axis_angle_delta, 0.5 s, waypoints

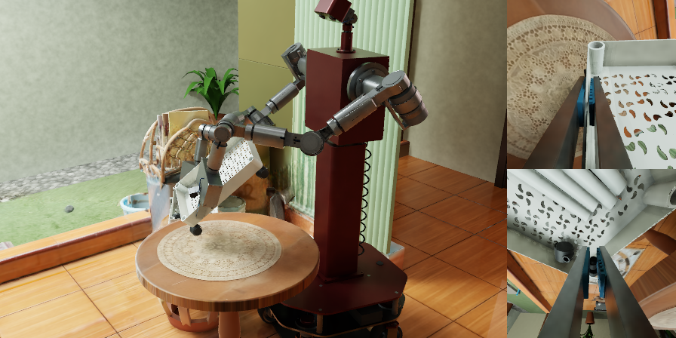R 515 -215 -10, 22 9 -97, -40 92 -1, 8. L 570 137 122, 19 -29 -94, -12 -96 27, 4. Camera 950 1678 847, -32 -88 -34, -94 34 0

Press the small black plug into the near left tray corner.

right position: 0.0 0.0 0.0; gripper: 0.0
left position: 7.7 0.8 -1.8; rotation: -0.52 -0.40 0.75 31.4; gripper: 0.0
